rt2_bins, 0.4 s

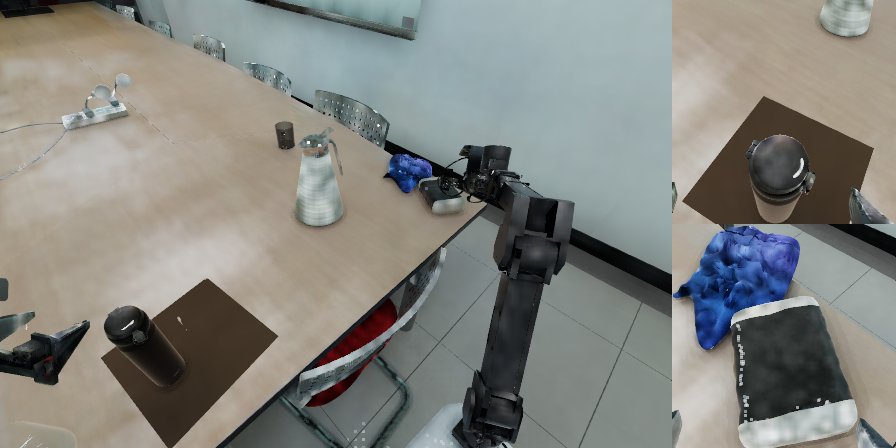R 418 -770 138, 68 -46 -57, -64 -76 -16, 86. L 448 166 311, 57 -65 -51, -75 -67 2, 86. Camera 43 -5 696, 57 -45 -69, -62 -78 0

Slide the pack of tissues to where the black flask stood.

0 135 118 123 128 121 125 0 128 128 128 128 128 128 0
